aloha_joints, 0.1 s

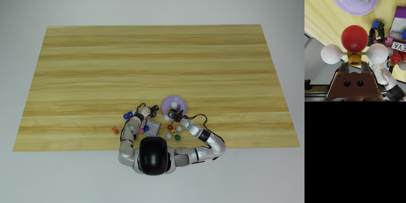R joints -33 -85 32 -44 62 39 4, 277 -102 252, 62 50 -61, -78 48 -41, 22. L joints -62 8 -89 63 -56 27 -25, 337 4 27, 23 -37 -90, 86 51 1, 39. Camera -25 -7 1230, 36 2 -93, 1 -100 -2
[-1.088, 0.139, -1.550, 1.096, -0.980, 0.479, -0.440, 0.49, -0.571, -1.490, 0.550, -0.776, 1.078, 0.687, 0.066, 0.27]

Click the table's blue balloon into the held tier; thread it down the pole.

[-1.096, 0.171, -1.542, 1.029, -0.994, 0.515, -0.411, 0.00, -0.571, -1.490, 0.550, -0.776, 1.078, 0.687, 0.066, 0.00]
